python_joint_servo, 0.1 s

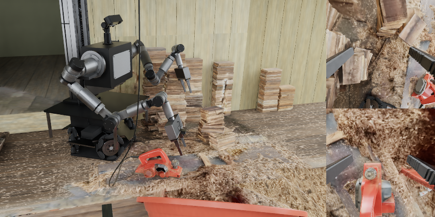R joints 139 -96 -93 -68 -1 96 0, 548 -226 196, 36 4 -93, 9 -100 -1, 92. L joints -134 -127 67 -125 53 124 4, 396 400 329, 32 0 -95, 63 -75 21, 92. Camera 942 -1615 951, -32 88 -34, 94 34 0
right.servo_j([2.432, -1.671, -1.618, -1.189, -0.026, 1.677, -0.001])
right.gripper.move(0.092)
left.servo_j([-2.331, -2.212, 1.175, -2.180, 0.931, 2.168, 0.078])
left.gripper.move(0.092)

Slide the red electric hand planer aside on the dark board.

right.servo_j([2.427, -1.671, -1.618, -1.197, -0.027, 1.681, 0.001])
